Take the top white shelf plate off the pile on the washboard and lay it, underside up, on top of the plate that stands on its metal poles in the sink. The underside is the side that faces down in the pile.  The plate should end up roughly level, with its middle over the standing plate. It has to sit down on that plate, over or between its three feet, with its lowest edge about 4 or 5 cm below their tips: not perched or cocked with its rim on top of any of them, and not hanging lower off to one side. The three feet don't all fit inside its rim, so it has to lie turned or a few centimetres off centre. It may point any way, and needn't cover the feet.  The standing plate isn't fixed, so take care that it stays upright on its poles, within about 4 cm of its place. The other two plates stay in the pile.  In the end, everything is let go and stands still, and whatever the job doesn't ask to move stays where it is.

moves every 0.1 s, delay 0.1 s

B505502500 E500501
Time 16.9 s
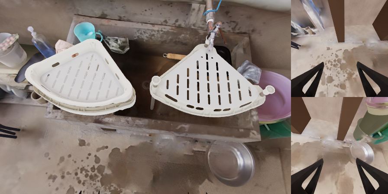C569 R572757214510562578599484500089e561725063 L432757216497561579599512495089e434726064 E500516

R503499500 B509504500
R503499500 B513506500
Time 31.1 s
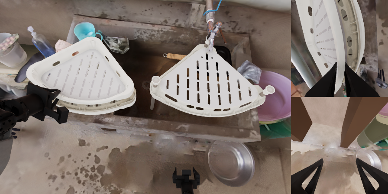C569 R558757245510562578599484500089e547725094 L428640307524576561466565432019e373644184 E500516

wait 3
L500491500
L500481500
L500475499497499496490
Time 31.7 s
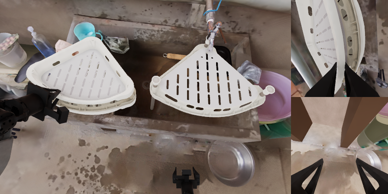C569 R558757245510562578599484500089e547725094 L427640307524576560466565432019e373643184 E500516

L501471500496499492490
L504462501494499485490
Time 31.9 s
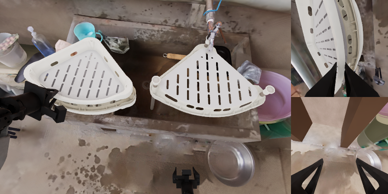C569 R558757245510562578599484500089e547725094 L427637306524578557467562429019e374641185 E500516

L506455500492499482490
L509450499492499480490
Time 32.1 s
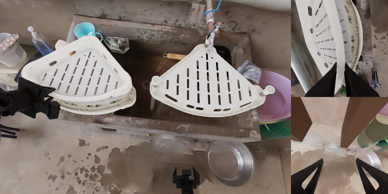C569 R558757245510562578599484500089e547725094 L426632306531580552474559424019e376639187 E500516

L511450498492499481490
L514453496492499481490
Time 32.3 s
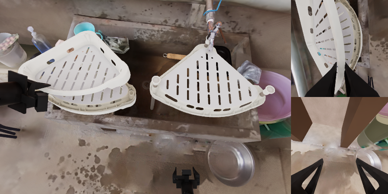C569 R558757245510562578599484500089e547725094 L427624305540579546482556419018e380635189 E500516

L515455495491499481490
L516457493491499480490
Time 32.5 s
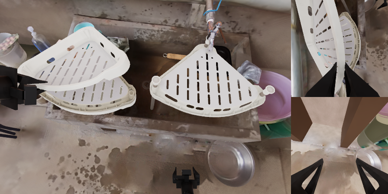C569 R558757245510562578599484500089e547725094 L429617304549577541489552415018e383631191 E500516

L518457492492499480490e507479505
L520459491492499480490e504481503
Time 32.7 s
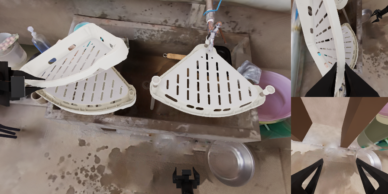C569 R558757245510562578599484500089e547725094 L432610303558573535497545411018e385628193 E500516

L519459490492499481490
L520459489492499481490
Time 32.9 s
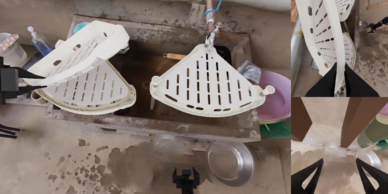C569 R558757245510562578599484500089e547725094 L436604300567568531503539408018e386625193 E500516

L524463489491499481490
L529468488491500481490
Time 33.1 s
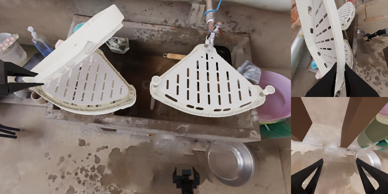C569 R558757245510562578599484500089e547725094 L438597299574561527509531405018e387624194 E500516

L532470487491501480490e504502502
L534473486491501480490e503506501
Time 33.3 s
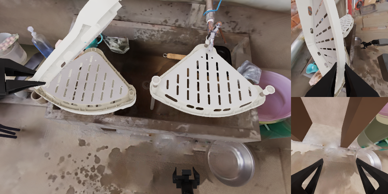C569 R558757245510562578599484500089e547725094 L444591296581553524513523403018e389624195 E500516

L531476487491500481490
L518483492496500488490
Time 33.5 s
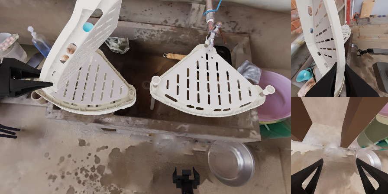C569 R558757245510562578599484500089e547725094 L450587293587544520516513402018e390625195 E500516

L522487491495501488490
L530485490492500485490
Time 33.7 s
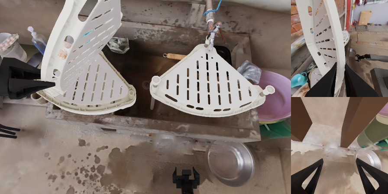C569 R558757245510562578599484500089e547725094 L453584292590538519517508402018e391628195 E500516

L525485490495502487490e505511501
L528491490495502489490e508514501
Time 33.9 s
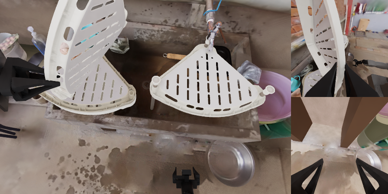C569 R558757245510562578599484500089e547725094 L459581290594530518518501402018e393631196 E500516

L530487490493500486490
L521484490496501487490
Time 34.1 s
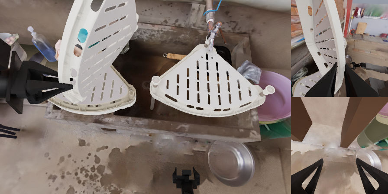C569 R558757245510562578599484500089e547725094 L464581290595525517519495402019e395634196 E500516

L529493489495503487490
L535493490492501485490
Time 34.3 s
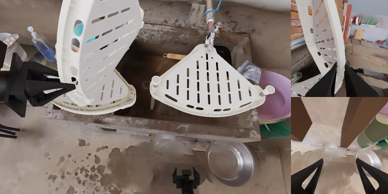C569 R558757245510562578599484500089e547725094 L468578288597517517518490402019e398638196 E500516

L529492489494503487490e517520501
L533498490495503488490e518520500
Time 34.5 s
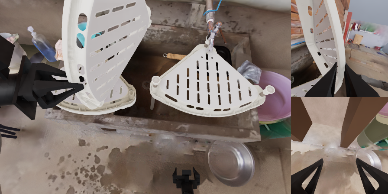C569 R558757245510562578599484500089e547725094 L473577286598508516517482403019e403643197 E500516

L533494492493501485490
L522488490495501486490
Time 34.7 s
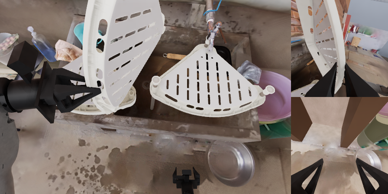C569 R558757245510562578599484500089e547725094 L479578286599502516516477404019e407647197 E500516

L534498489494504487490
L538500491493503485490e532526496
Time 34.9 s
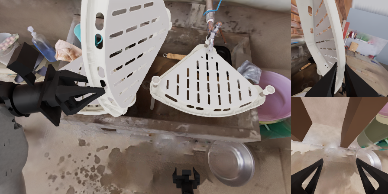C569 R558757245510562578599484500089e547725094 L484577285599495516514471405019e413652196 E500516

L529495490495503486490e520519496
L530499490495503488490
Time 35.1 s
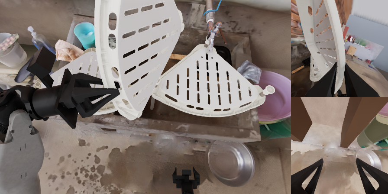C569 R558757245510562578599484500089e547725094 L491577283598486515510465407019e419656195 E500516

L529498494493500485490
L524494492495502485490
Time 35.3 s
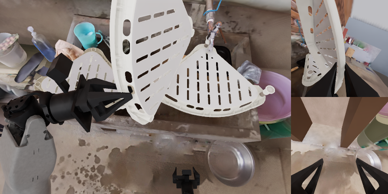C569 R558757245510562578599484500089e547725094 L495578283597481518509460409019e424660194 E500516

L535501489494504486490e523519492
L536504493492502484490e522521490
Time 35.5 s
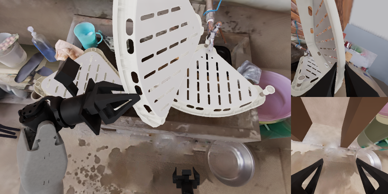C569 R558757245510562578599484500089e547725094 L501578282595472517503455411019e431665192 E500516

L522499493495502487490
L520500495495501486490
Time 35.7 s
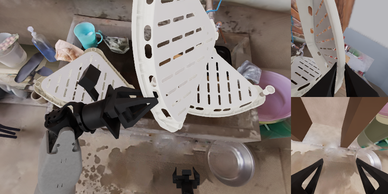C569 R558757245510562578599484500089e547725094 L508580281592466518499450413019e434668190 E500516

L528503495492501484490
L523499493494502486490e512513492
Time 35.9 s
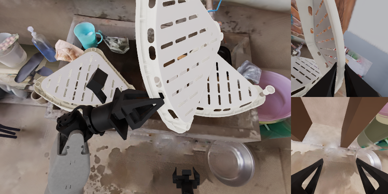C569 R558757245510562578599484500089e547725094 L511581281589459521496447415019e439671188 E500516

L530507491493504486490e507513491
L524508497492501485490
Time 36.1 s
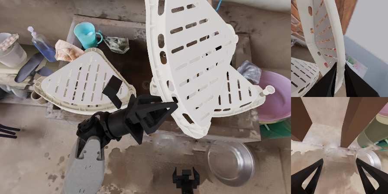C569 R558757245510562578599484500089e547725094 L520583278586453521488443419019e445675185 E500516

L505499503495499486490
L519508496494502487490e514512490
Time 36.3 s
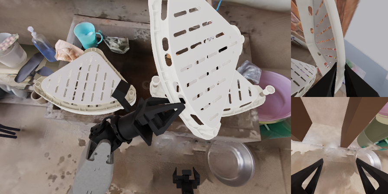C569 R558757245510562578599484500089e547725094 L522585280580446525484440422019e446677184 E500516

L527511494491503484490e517513487
L524513496489502480490
